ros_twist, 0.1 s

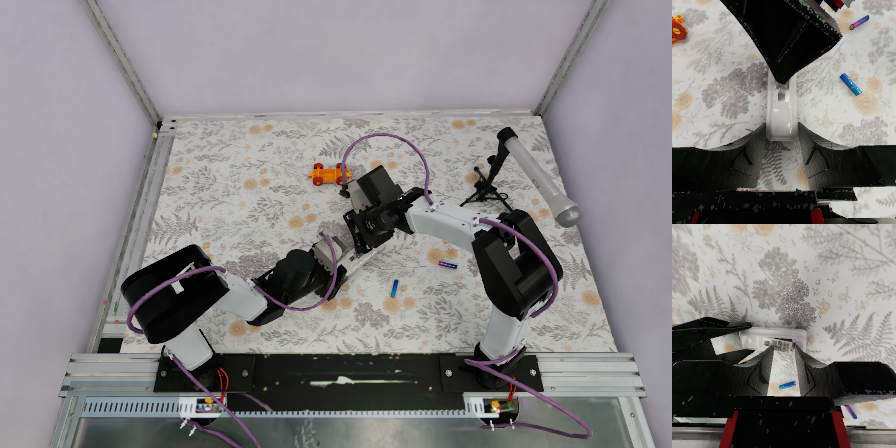R 290 -41 48, 24 44 -86, 62 -75 -21, 33. L 235 17 19, 59 -67 -44, -75 -66 1, 46. Camera -179 -5 954, 50 3 -86, 0 -100 -3

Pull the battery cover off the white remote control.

right_twist: {linear: {x: -0.009, y: -0.014, z: -0.007}, angular: {x: 0.02, y: -0.03, z: 0.00}}
right_gripper: {position: 0.032}
left_twist: {linear: {x: 0.000, y: 0.000, z: 0.000}, angular: {x: 0.00, y: 0.00, z: 0.00}}
left_gripper: {position: 0.001}
